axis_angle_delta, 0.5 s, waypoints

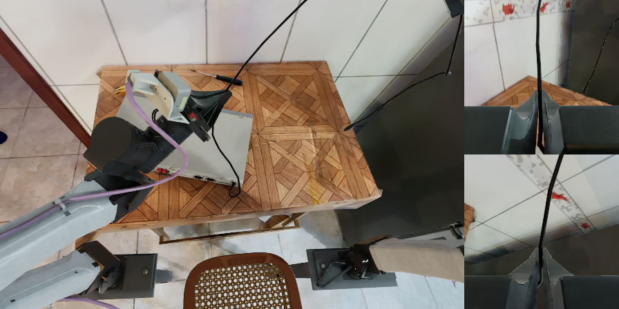R 383 -292 521, 99 -10 -12, 4 -57 82, 3. L 285 44 339, 60 -72 34, -77 -64 0, 3. Camera -16 70 681, 45 -9 -89, -3 -100 9

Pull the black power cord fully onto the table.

right position: 0.0 0.0 0.0; rotation: 0.06 -0.85 0.52 0.2; gripper: 0.0
left position: 0.0 0.0 0.0; rotation: 0.64 -0.45 0.63 0.1; gripper: 0.0
